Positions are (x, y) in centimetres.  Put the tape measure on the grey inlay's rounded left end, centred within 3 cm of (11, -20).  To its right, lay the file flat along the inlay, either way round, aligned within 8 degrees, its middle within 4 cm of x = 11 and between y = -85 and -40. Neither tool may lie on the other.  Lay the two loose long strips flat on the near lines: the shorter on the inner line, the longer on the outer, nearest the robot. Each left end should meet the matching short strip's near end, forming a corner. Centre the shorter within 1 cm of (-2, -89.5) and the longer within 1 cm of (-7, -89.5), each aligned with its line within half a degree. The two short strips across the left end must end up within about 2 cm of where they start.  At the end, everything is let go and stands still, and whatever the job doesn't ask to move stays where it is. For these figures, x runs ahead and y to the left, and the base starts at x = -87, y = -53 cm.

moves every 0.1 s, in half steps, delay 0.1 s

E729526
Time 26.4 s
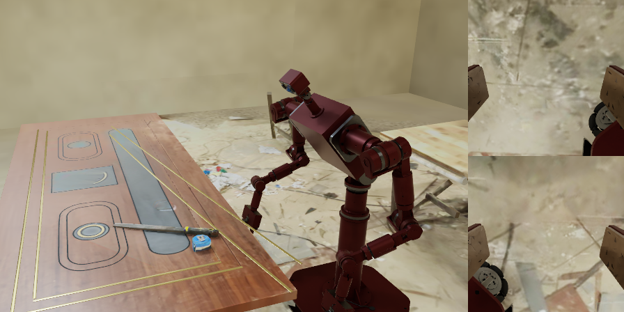C520 R516814805475596489463501593074e594715841 L594816618479597491465502594074e671714643 E504541

E729526
E687511
E616501
E545500
E508500
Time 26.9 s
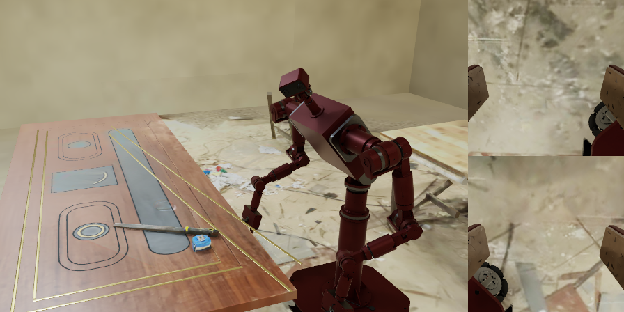C520 R516814805475596489463501593074e594715842 L594816618479597491465502594074e671714643 E544546

hold
hold
R497480530501498497500 L512474481501500497500
R491460559504496495500 L522448463503500493500
R486442590505496492500 L537424445504500491500
R489430605504494491500 L543408436504500491500
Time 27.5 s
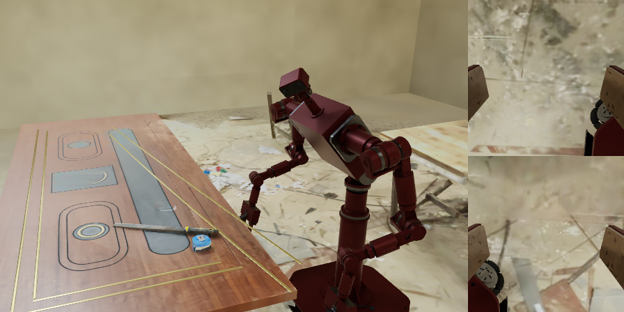C520 R515808813478597490461501592074e593713848 L597808612482598492465501594074e674713638 E546546

R486422616507494491500 L548402429505500490500
R485422619507494491500 L549398426505500490500
R485422619505494490500 L547396427504498488500
R484420617507494489500 L547398427504500488500
R484420617508492490500 L546396428504502491500
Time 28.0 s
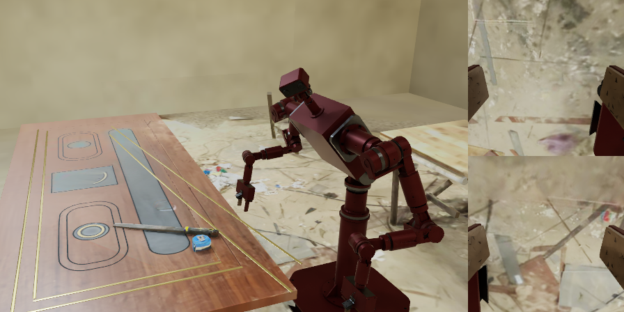C520 R511788843488599493456501590074e587703870 L610782594493600497465500594074e682706621 E546546

R484420617507492491500 L544394429504500491500
R487422618505494490500 L535390437502506492500
R487420618505494490500 L525384445501512495500
R482412597505490492500 L516376457502518496500
R478404581506486494500 L507370465501522497500
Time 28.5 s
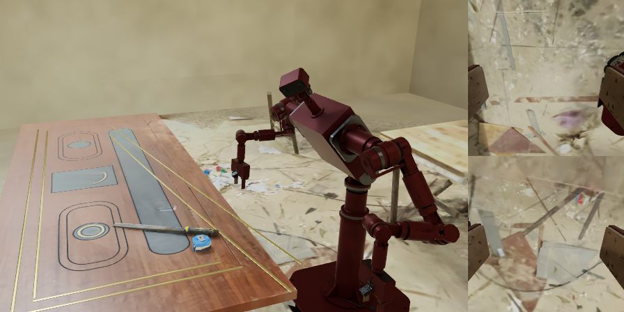C520 R507766873497600498450500587075e579686888 L619752578500600500471500596074e685695602 E546546

R475388548504478495500 L502368468500524500500
R472376519502472496500 L500368469498524501500
R469368500502470499500 L500366469498526501500
R470364493500468500500 L500366469498526501500
R468362489500466500500 L500366469498524501500
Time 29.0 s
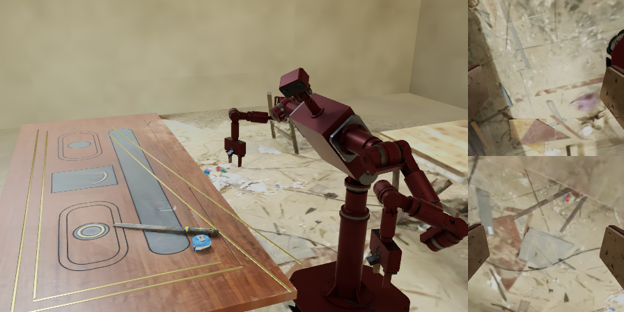C520 R500735881500600500431500573075e569668899 L620718570500600500493500600074e681678582 E546546

R466362490501466502500 L501366471500526500500
R466362490501466502500 L495372473500524500500
R467362487500466500500 L490376476498522501500
R468370482500466500500 L463404485498516501500
R468376475500468500500 L439430495498510501500
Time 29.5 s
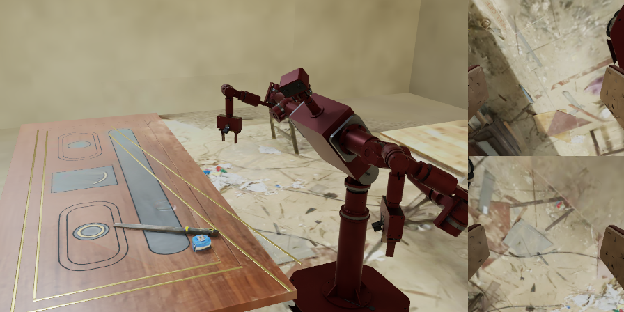C520 R492699877500600500412500547075e554649902 L617685564499600501516499599074e679643569 E546546

R476408449500470500500 L415460502497502499495
R481436425501472502500 L390490515498502497495
R488470398501474502491 L384506520500502496495
R491492380502476499491 L378506522
R496504372501476497493 L376506523
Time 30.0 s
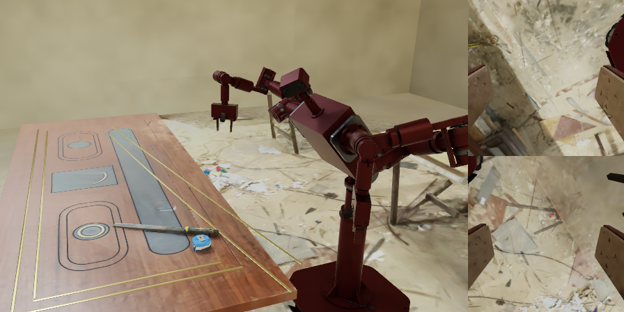C520 R486680857498600500403499522067e540627899 L591678566499600500519501598067e661588575 E546546

R495506370502476499495 L376508523
R495506370502476499493 L376508523501500497494
R496504369500476500495 L376506523501500497494
R496504369500476500494 L379506523501500497495
R494504369502476499495 L382506524
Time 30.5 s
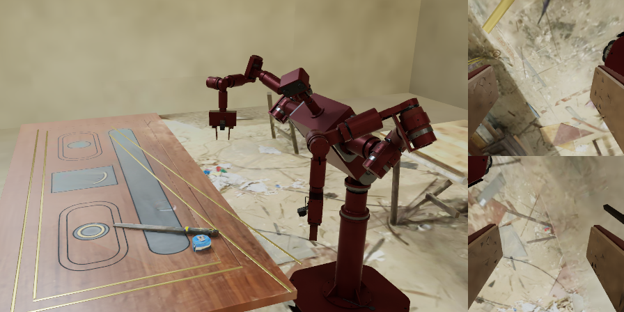C520 R484681823499600500400499501054e522607883 L558678572499600500519500598059e625579578 E546546

R494506369502476499493 L402506519
R495506368500476500494 L420506515
R495506368500476500493 L457504510
R495506368502476499495 L489504504
R495506368502476499494
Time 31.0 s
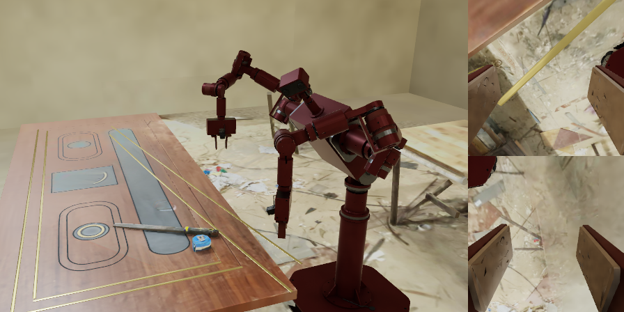C520 R483682788499600500402499480041e503598855 L537679576500600500519500598057e603582583 E546546

R495506368500476500495
R495506368500478500493
R496506367500478500495
R497506368499476498494
R498506373502476499495
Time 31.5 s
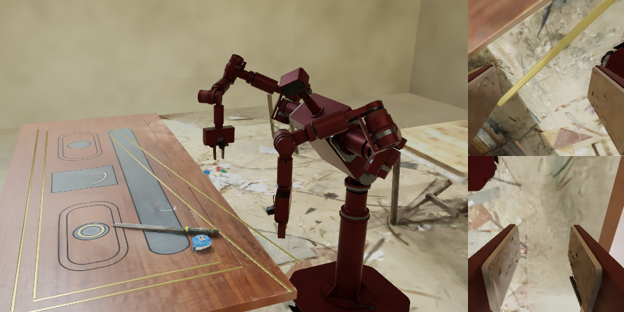C520 R481683753499600499408499460029e494599823 L537679576500600500519500598057e603582583 E546546

R497506394502482499495
R498504412500486500500
R500502453500492500500
R504502488
hold
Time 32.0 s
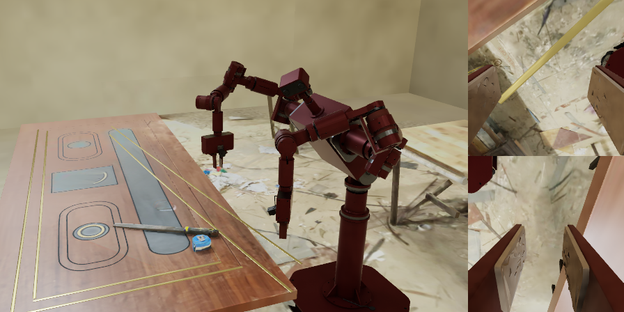C520 R481683731499600500415499448023e493603801 L538679575500600500519500598057e604582582 E546546

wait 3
B504497499
B508494499
B511491500
B514489500
B515488499
B516487500
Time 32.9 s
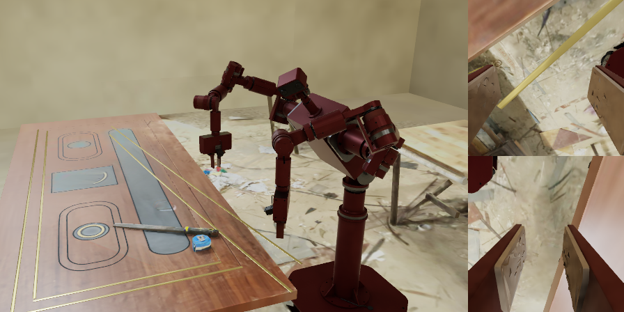C520 R478683732499600500415499448023e490603802 L535679576500600500519500598057e601582583 E546546

B516487500
B516487500
B516487500
B516487500
B516488500
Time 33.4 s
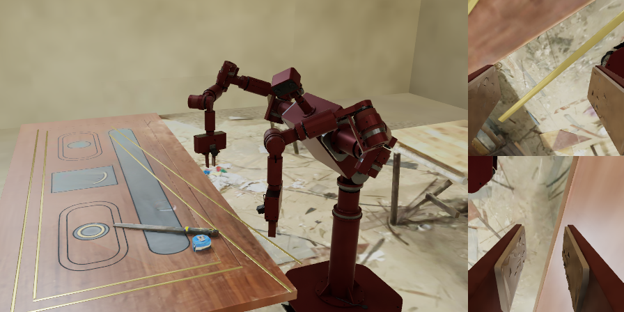C520 R472683734499600500415499448023e484603803 L529679578500600500519500598057e595582585 E546546

B516488500
B515488500
B515487500
B515487500
B516487500
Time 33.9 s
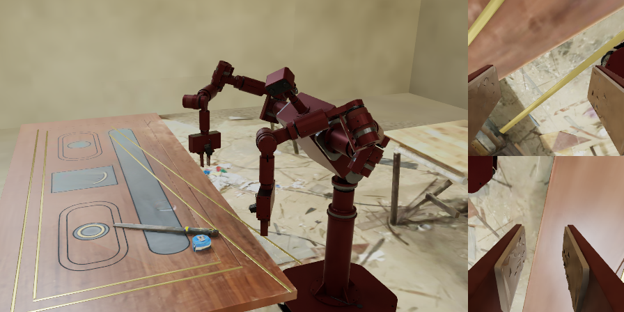C520 R466683735499600500415499448023e478603805 L523679580500600500519500598057e589582587 E546546

B516487500
B516487500
B516487500
B516488500
B516488500
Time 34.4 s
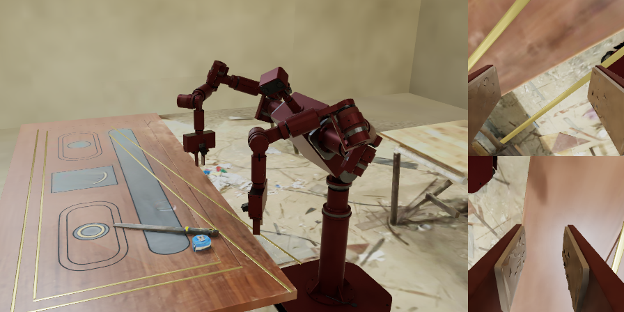C520 R459683737499600500415499448023e472603807 L517679582500600500519500598057e583582589 E546546

B515488500
B515487500
B515487500
B516487500
B516487500
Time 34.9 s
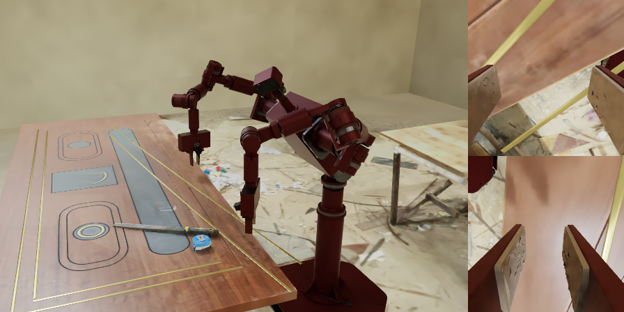C520 R453683739499600500415499448023e466603809 L511679584500600500519500598057e577582591 E546546

B516488500
B516488500
B516488500
B516487500
B516487500
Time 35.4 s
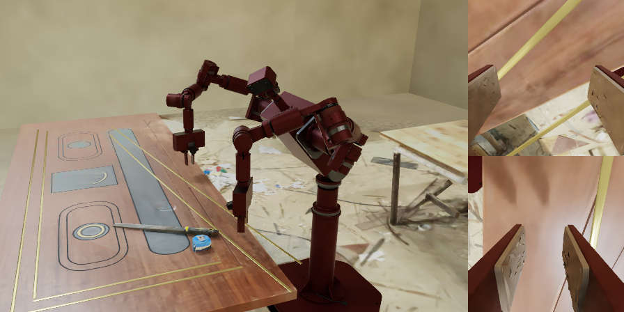C520 R447683741499600500415499448023e460603811 L505679585500600500519500598057e571582593 E546546

B515487500
B515487500
B515487500
B516488500
B516488500
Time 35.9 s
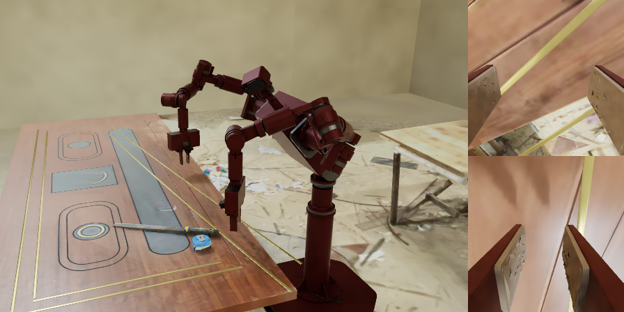C520 R441683743499600500415499448023e454603813 L499679587500600500519500598057e565582595 E546546

B516488500
B516487500
B516487500
B516487500
B516487500
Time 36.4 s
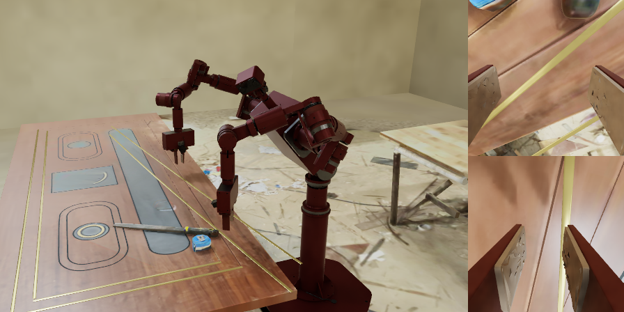C520 R435683745499600500415499448023e448603815 L493679589500600500519500598057e559582596 E546546

B515487500
B515487500
B515488500
B516488500
B516488500
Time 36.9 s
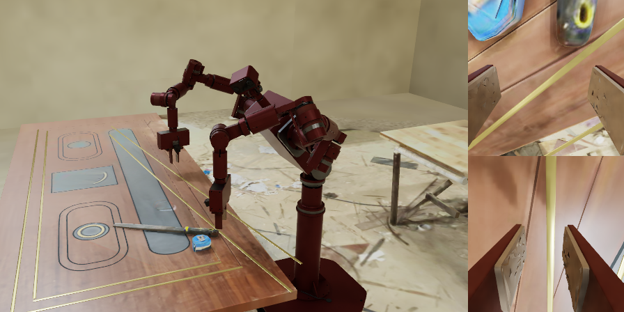C520 R429683747499600500415499448023e442603817 L487679591500600500519500598057e552582598 E546546

B516487500
B516487500
B516487500
B516487500
B515488500
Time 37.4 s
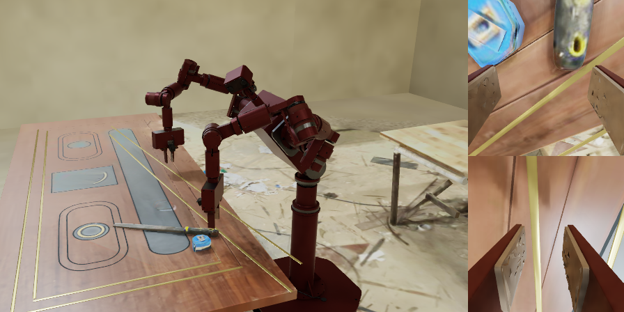C520 R423683749499600500415499448023e436603818 L480679593500600500519500598057e546582600 E546546

B515488500
B515488500
B516487500
B516487500
B516487500
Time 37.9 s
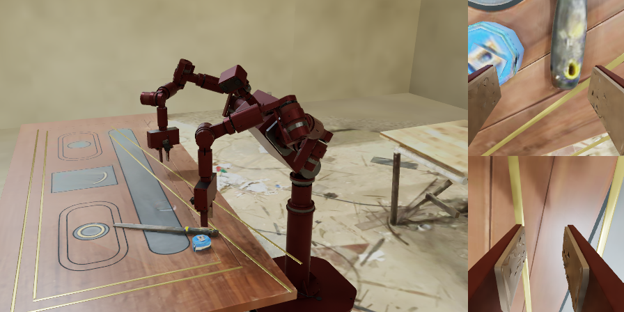C520 R417683750499600500415499448023e430603820 L474679595500600500519500598057e540582602 E546546

B516487500
B516487500
B516487500
B516488500
B515488500
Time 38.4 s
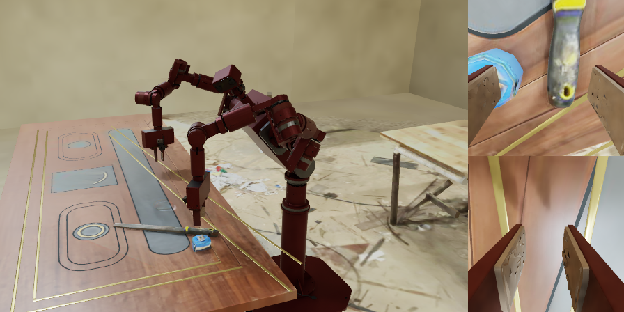C520 R411683752499600500415499448023e424603822 L468679597500600500519500598057e534582604 E546546

B515488500
B515487500
B516487500
B516487500
B516487500
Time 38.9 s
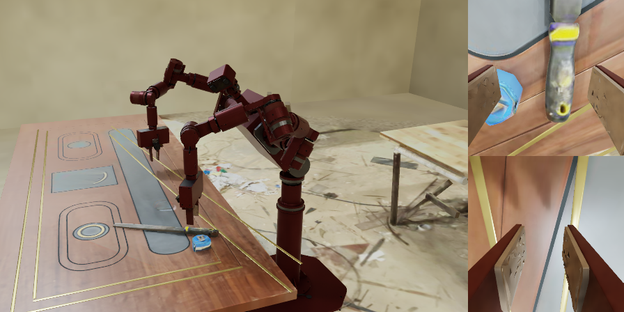C520 R405683754499600500415499448023e418603824 L462679599500600500519500598057e528582606 E546546

B516487499
B516488500
B516488500
B516488500
B515487500
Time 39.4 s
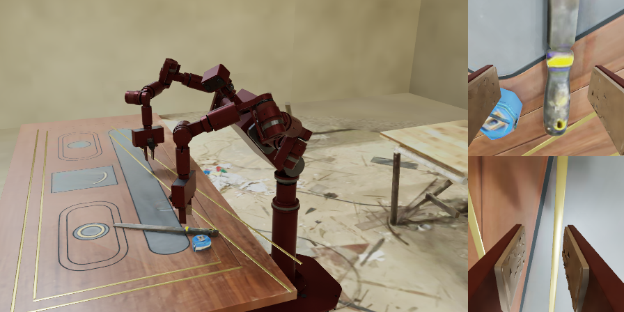C520 R399683756499600500415499448023e412603826 L456679600500600500519500598057e522582608 E546546

B515487500
B515487500
B516487500
B516487500
B516487500
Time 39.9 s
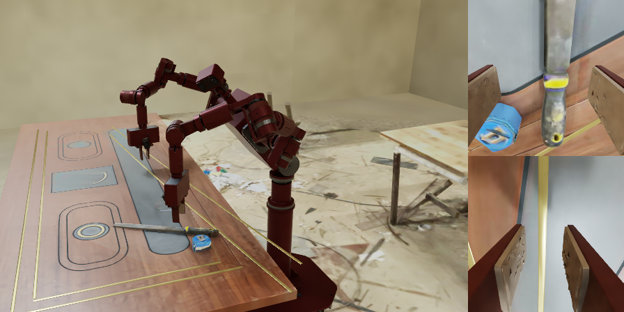C520 R393683758499600500415499448023e406603828 L450679602500600500519500598057e516582609 E546546

B516488500
B512491500
B508494500
B504497500
hold
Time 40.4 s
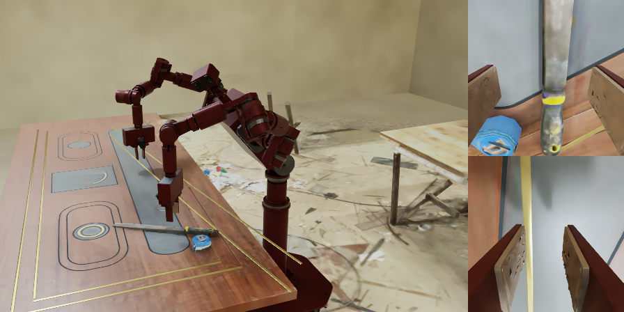C520 R388683759499600500415499448023e401603829 L445679604500600500519500598057e511582611 E546546

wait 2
L500518507
L499536514500502500500
L499552514
L500560512
L500554507
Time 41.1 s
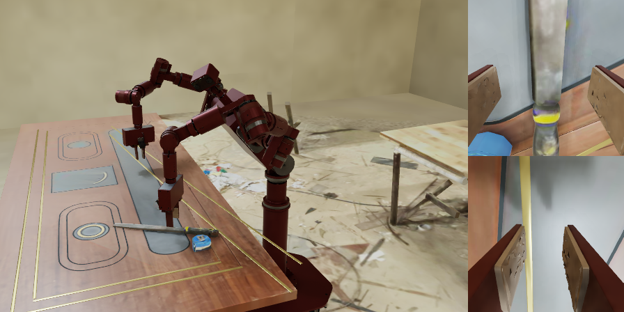C520 R388683760499600500415499448023e400603829 L445687606500600500519500598057e509584610 E546546

L501544502
L500524500500502500460
L500506500500502500460
L500500500500500500479
L500500500500500500484
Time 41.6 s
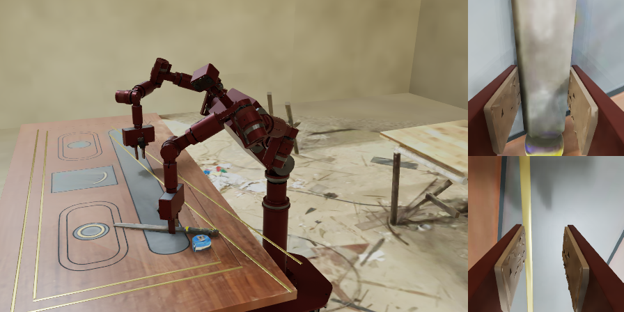C520 R388683760499600500415499448023e400603829 L445695607501600500520500598028e507586609 E546546

L500500500500500500483
L500500500500500500483
L500488500
L498476501
L498470501
L500470500
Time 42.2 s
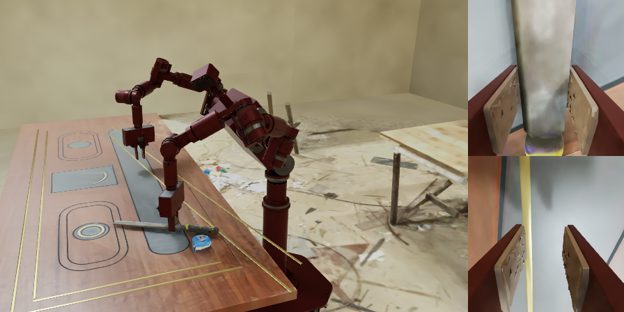C520 R388683760499600500415499448023e400603829 L445692607501600500520500598028e507586610 E546546

L500482500
L500494500
hold
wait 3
L498484504500502500490
L495466508500504500490
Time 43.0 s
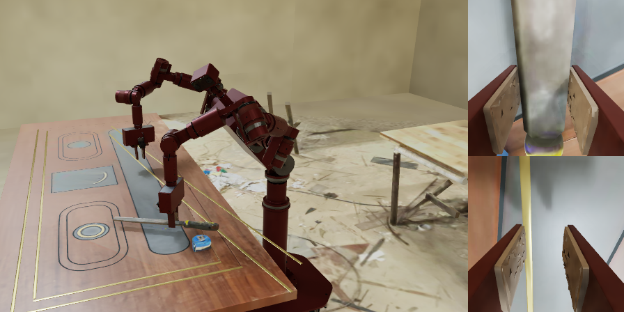C520 R388683760499600500415499448023e400603829 L445688607501600500521500598028e508584610 E546546

L486462523500516500490
L478466537500528500490
L467480557501542502490
L459492571501552502490
L454498579500556500490
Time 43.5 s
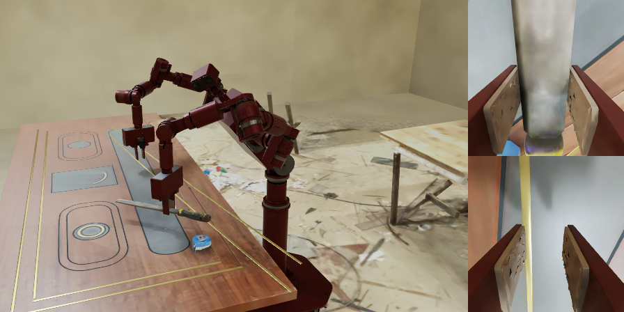C520 R388683759499600500415499448023e400603829 L439680617500600501545500589028e506583613 E546546

L453500582499558498490
L453502582500558500490
L453502582500558500490
L458510574500552500490
L463520566500546500490
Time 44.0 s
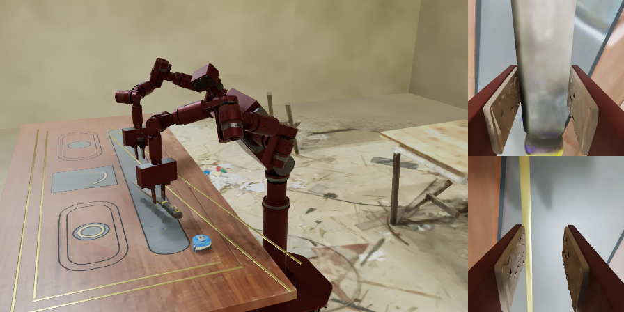C520 R388683759499600500415499448023e400603829 L427680638500600501585500553028e493586620 E546546

L474536546500532500490
L483548531500520500490
L492550514500510500490e477516512
L498548504e484514508
L500534500
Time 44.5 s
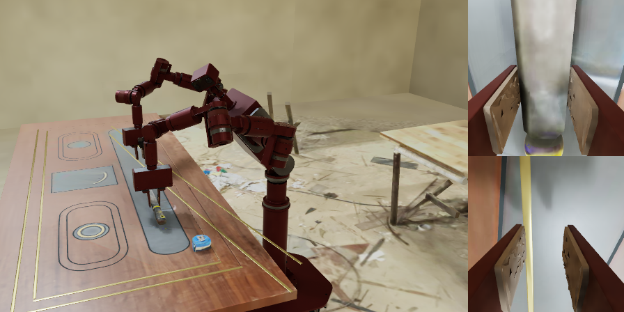C520 R388683760499600500414499448023e401603830 L422691647500600501594500533028e484591624 E546546

L500522500
L500510500
hold
hold
hold
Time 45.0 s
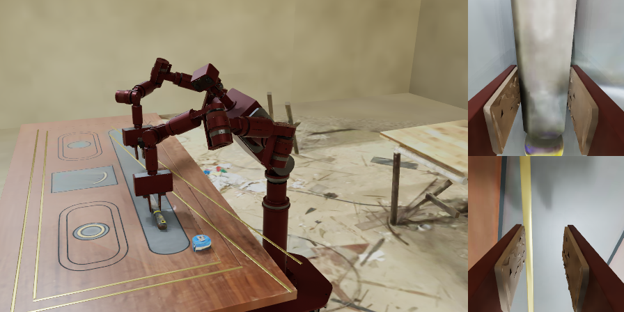C520 R388683760499600500414499448023e401603830 L422695647500600501594500533028e483593624 E546546

L500502500500500500528
L500502500500500500528
L498500501500500500514
hold
hold
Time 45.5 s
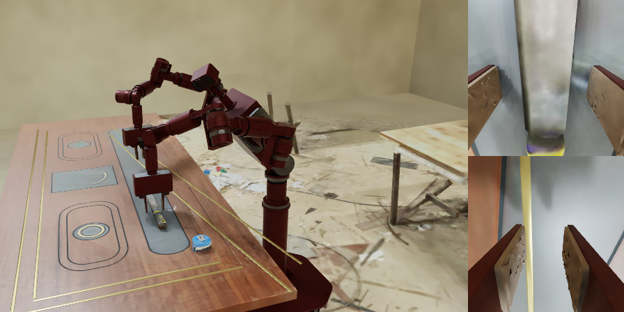C520 R388683760499600500414499448023e401603830 L422695647500600501594500533055e484592624 E546546

hold
L502480499
L502460499
L513452483500488500500
L524452467500476500500
L542464442500462500500
L557476424500450500500
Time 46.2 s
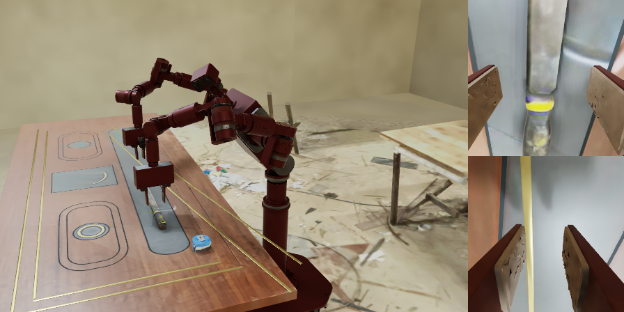C520 R387683760499600500414499448023e401603830 L425685642500600500589500545055e490587622 E546546

L566486409500440500507
L569492402500436500507
L573494400500436500505
L573494400500436500500
L571494401500436500500
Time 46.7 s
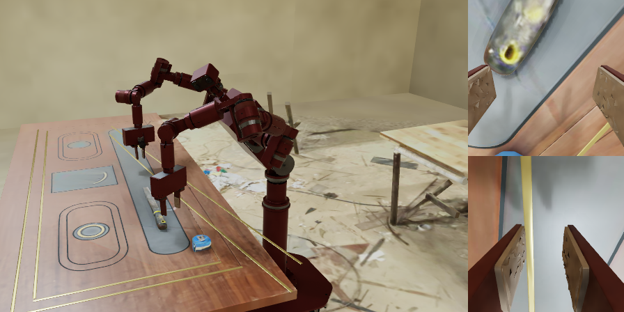C520 R387683760499600500414499449023e401603830 L443682617500600500551500586064e508582612 E546546

L573494400500434500500e580506459
L573494400500434500506e579512461
L573496400500436500506
L563502415498446501500
L554508427498454501500
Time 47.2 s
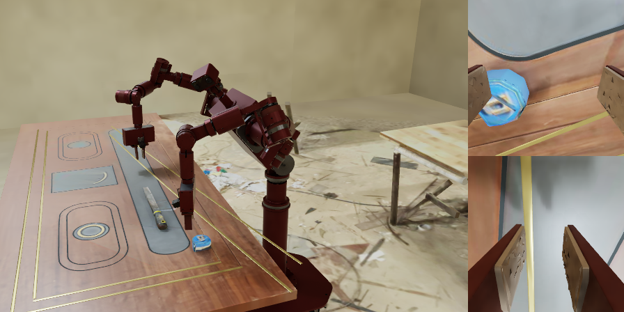C520 R387683760499600500414499448023e401603830 L462681592500600500493500600070e527583603 E546546

L537514452501468502500
L520518471501482502500
L509512488500492500500
L503504498
hold
